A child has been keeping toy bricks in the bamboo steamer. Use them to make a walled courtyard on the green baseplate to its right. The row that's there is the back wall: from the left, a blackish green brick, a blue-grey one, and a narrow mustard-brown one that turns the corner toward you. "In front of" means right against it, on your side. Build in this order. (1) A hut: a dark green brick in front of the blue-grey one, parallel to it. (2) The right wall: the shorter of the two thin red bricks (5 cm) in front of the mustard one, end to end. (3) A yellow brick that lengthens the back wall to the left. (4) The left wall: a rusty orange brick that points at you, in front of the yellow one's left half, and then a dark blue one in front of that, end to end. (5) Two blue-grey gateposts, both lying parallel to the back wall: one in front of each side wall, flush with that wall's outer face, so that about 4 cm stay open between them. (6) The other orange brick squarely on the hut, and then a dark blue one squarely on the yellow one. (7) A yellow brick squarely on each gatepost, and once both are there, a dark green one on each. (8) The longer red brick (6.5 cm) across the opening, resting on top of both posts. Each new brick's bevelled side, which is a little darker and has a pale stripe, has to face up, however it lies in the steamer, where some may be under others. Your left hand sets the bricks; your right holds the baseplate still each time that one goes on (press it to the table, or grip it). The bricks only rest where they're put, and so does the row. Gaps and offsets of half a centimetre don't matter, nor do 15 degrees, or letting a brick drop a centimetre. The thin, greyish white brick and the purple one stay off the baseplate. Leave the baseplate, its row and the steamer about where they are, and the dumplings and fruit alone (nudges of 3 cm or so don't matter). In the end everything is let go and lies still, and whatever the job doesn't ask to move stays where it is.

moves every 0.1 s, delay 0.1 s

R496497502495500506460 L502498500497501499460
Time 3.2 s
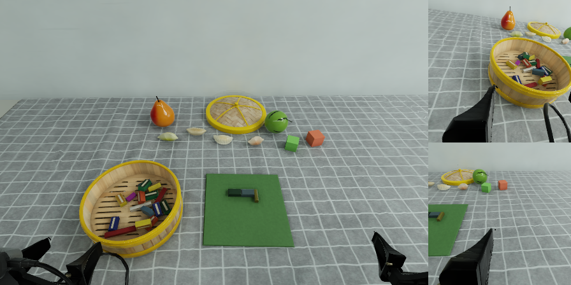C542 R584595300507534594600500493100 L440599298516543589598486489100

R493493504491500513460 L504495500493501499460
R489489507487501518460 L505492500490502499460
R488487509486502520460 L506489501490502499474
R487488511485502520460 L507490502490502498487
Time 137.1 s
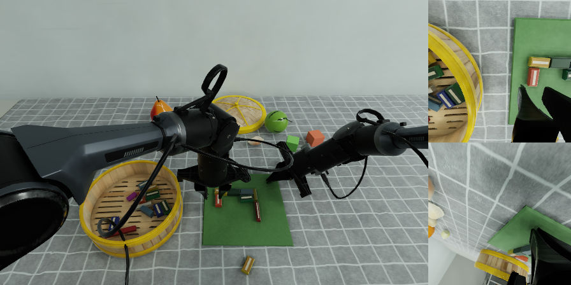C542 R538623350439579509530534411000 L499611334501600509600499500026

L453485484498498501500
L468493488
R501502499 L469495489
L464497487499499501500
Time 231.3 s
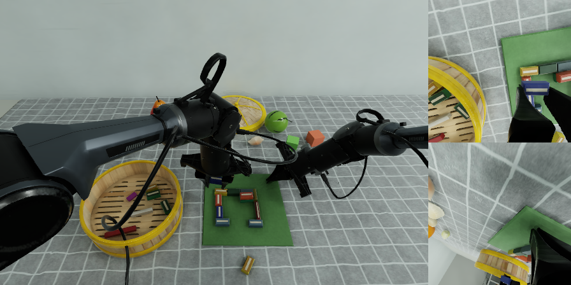C542 R538623350439579509530534411000 L503610339502599513599501483031

L507513507502493500500
L507511507502494500500
R500502499 L507511507502495500500
L507511507502495500500
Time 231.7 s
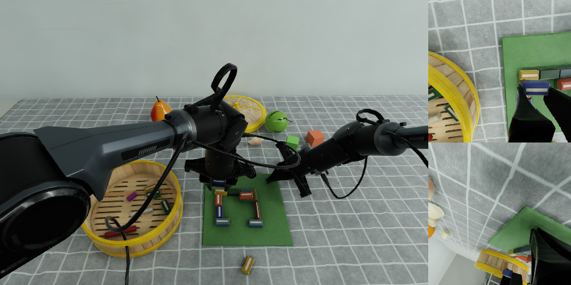C542 R538623350439579509530534411000 L504613339500599513600501491031

L506511507502495500500
R501502499 L504508507502497500500
L503505506
L502504506
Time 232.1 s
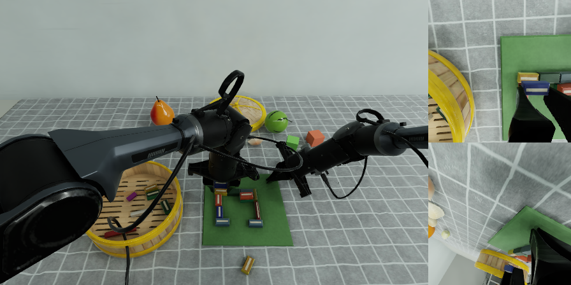C542 R538623350439579509530534411000 L505615340499599514600502495031

L502504505
L502504505
L502504505
L502503504
R501502499 L501502502
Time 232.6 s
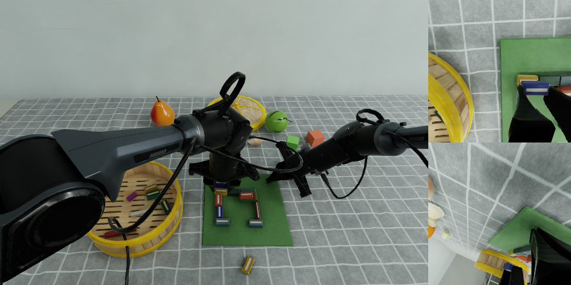C542 R538623350439579509530534411000 L506616340499599515600502495031

R501502499
hold
R500502499
R500502499
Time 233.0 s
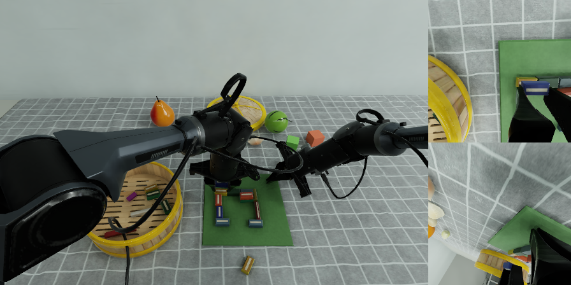C542 R538623350439579509530534411000 L506616341499599516600501495031

L499504499
R501502499 L499507498499499500500
L498510497
L497511496
L497511496
L498512497
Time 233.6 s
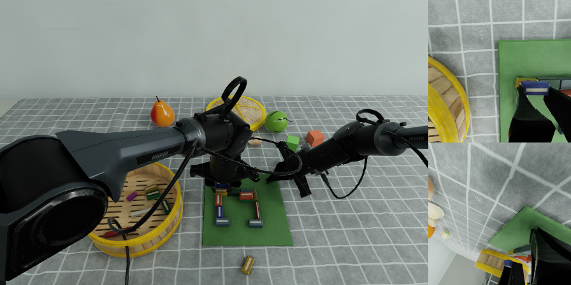C542 R538623350439579509530534411000 L506617341500599516600501496031

L498510497
R500502499 L497509497
L497507497
L497505497
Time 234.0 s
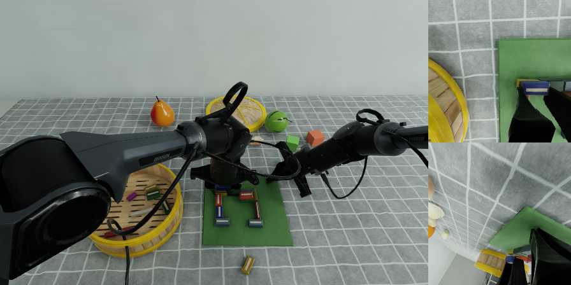C542 R538623350439579509530534411000 L506619341500599516600501496031

L497504498
L497504498
L497504498
R501502499 L497503498
L498502498
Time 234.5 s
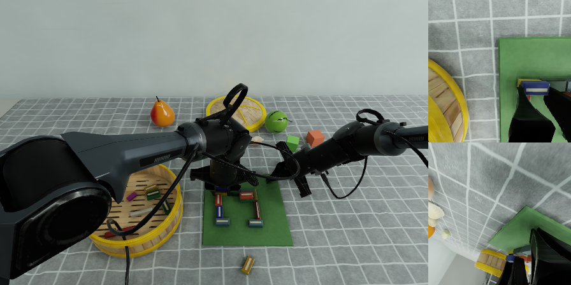C542 R538623350439579509530534411000 L506620341500599515600501496031

R501502499
R501502499
hold
hold
L500500501500500499514
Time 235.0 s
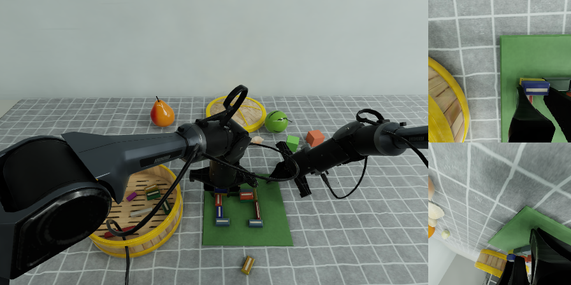C542 R538623350439579509530534411000 L506621340499599515600501496031

R500502499 L500500500500500499508
hold
R500502499
hold
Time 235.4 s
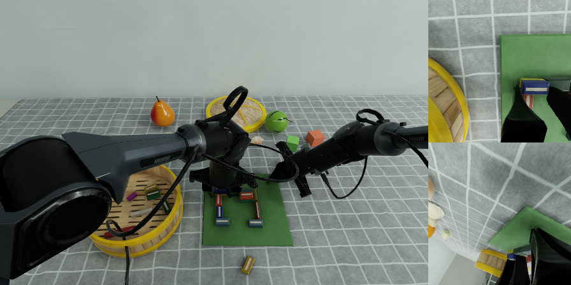C542 R538623350439579509530534411000 L506621340499599515600501496039

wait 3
R501501499
R501502499 L498487500501499500500
R501502499 L496475500502498500500
L482462500505492499500
L470453501508486498500
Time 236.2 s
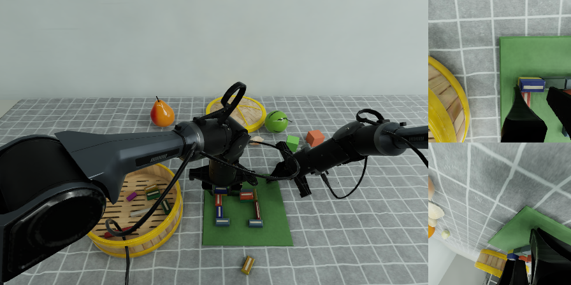C542 R538623350439579509530534411000 L505617340501599516600500497039

R500502499 L459462502509484498500
R500502499 L453476503507484500500
L455487503506486501500
L457493504506487500500
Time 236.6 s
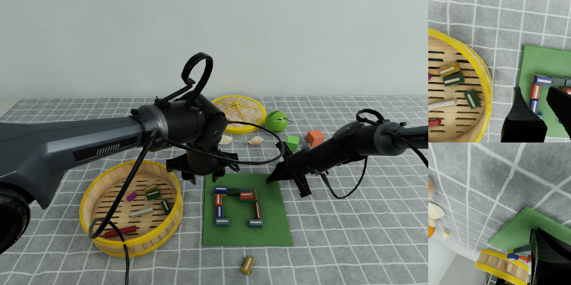C542 R538623350439579509530534411000 L495606340500597523599497510039

L456496505506487500500
L458497505506488500500
L458500505505488501500
R501502499 L461501505504488502500
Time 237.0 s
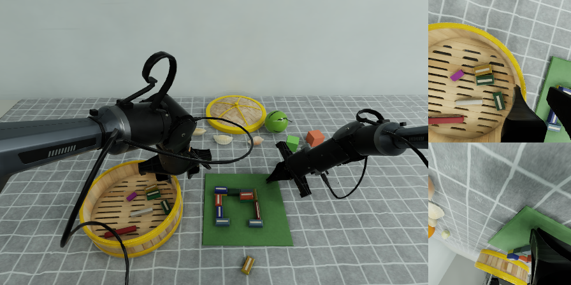C542 R538623350439579509530534411000 L479605341496596528597497526039

R501502499 L465502505502489502500
L471502504502491501500
R501502499 L478504503502493501500
L483506503502495501500
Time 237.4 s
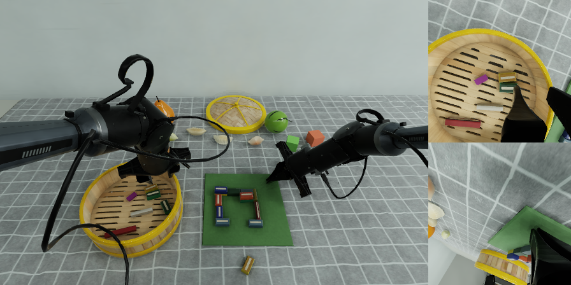C542 R538623350439579509530534411000 L468606342491595529593497537039

L487507503501495501500
L489506504501496501500
L491505503501497501500
L491506503501497501500
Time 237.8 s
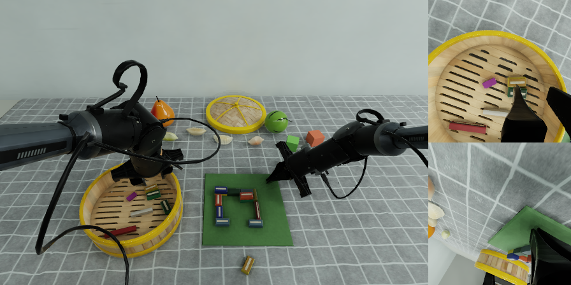C542 R538623350439579509530534411000 L464608342490595530591497541039

R500502499 L491507502501497501500
L491507502501497501500
L493506502
L496504502
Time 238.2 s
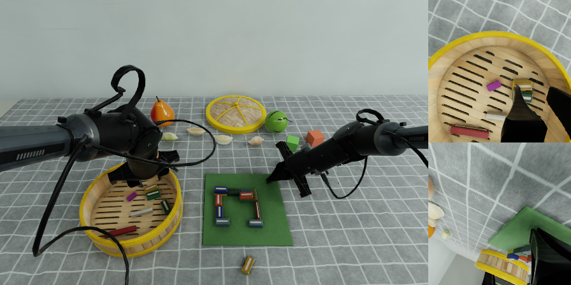C542 R538623350439579509530534411000 L462610342489595530590497544039

R501502499 L497502502
L498502502
L498502501
R500502499 L498502501
R500502499 L498502501
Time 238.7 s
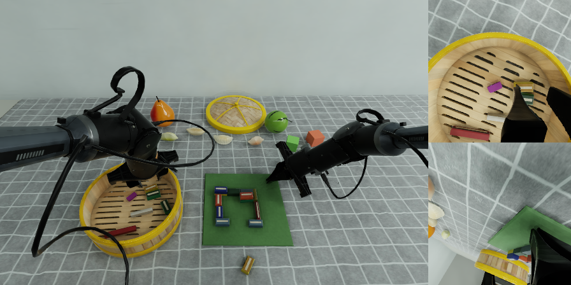C542 R538623350439579509530534411000 L462610343488595531590497544039

L499502501
R501502499 L499502500
R501501499
hold
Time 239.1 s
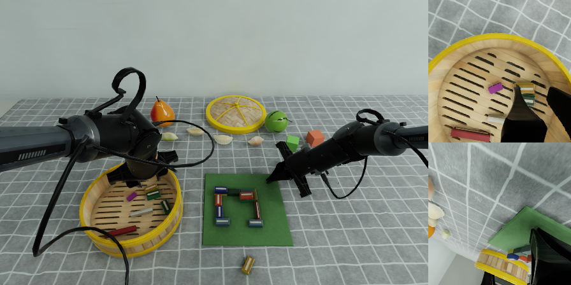C542 R538623350439579509530534411000 L461610343488594530590497544039

hold
R501502499 L500508501499499501506
R501502499 L500514503499499501506
L500515503
L500513503
L499511502
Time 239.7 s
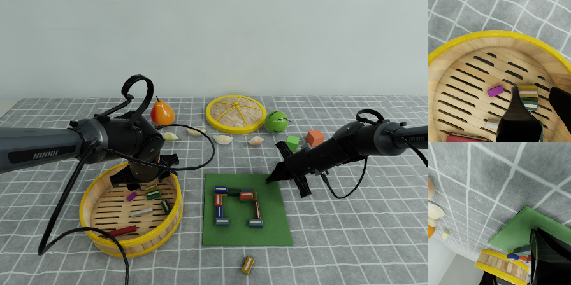C542 R538623350439579509530534411000 L461614343486595529589499545044

R500502499 L499510502
R500502499 L499509502
R500502499 L499508502
L499508502
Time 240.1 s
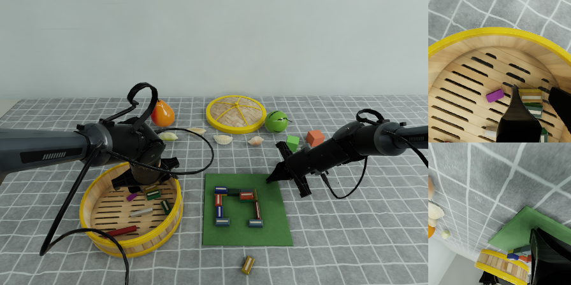C542 R538623350439579509530534411000 L461617344487595529589499545044

R501502499 L499509501
R501502499 L499506501
R501502499 L499503500
R501502499
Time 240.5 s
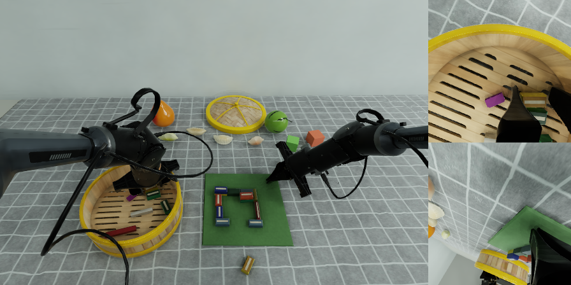C542 R538623350439579509530534411000 L460620345487595530589499545044

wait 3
R500502499
hold
R500501499
L500500500500500500495
L500500500500500500495
R501502499 L500500500500500500490
R501502499 L501500500500500500490
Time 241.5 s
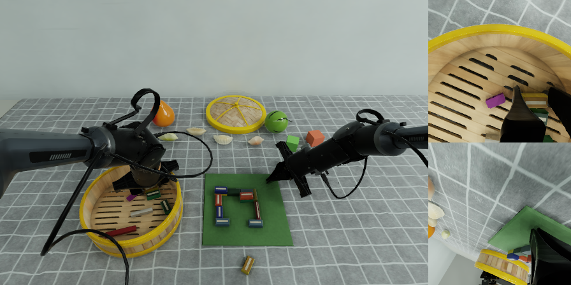C542 R538623350439579509530534411000 L460620345486595529589499545038

L501500500500500500490
L501500500500500500490
L500500500500500500490
L500500500500500500495
